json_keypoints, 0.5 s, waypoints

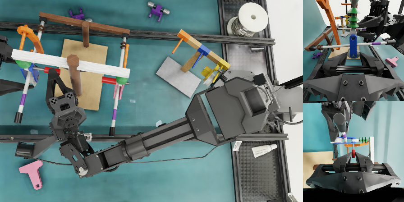R 11 78 167, 92 39 2, -1 -2 100, 12. L 31 139 103, -11 -97 -22, -99 11 1, 42. Camera -171 -3 758, 22 -22 -95, -3 -97 22
{"right": {"points": [-99.5, 30.7, 164.1, 11.1, 78.2, 150.7, 10.6, 77.6, 182.7]}, "left": {"points": [44.5, 255.3, 129.1, 0.0, 142.5, 103.5, 61.7, 135.4, 103.0]}}

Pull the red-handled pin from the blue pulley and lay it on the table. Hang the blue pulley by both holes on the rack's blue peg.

{"right": {"points": [-102.5, 18.6, 167.7, 8.0, 65.5, 158.8, 8.0, 65.2, 178.8]}, "left": {"points": [44.6, 255.3, 129.4, 4.7, 141.9, 103.9, 57.2, 135.8, 103.4]}}
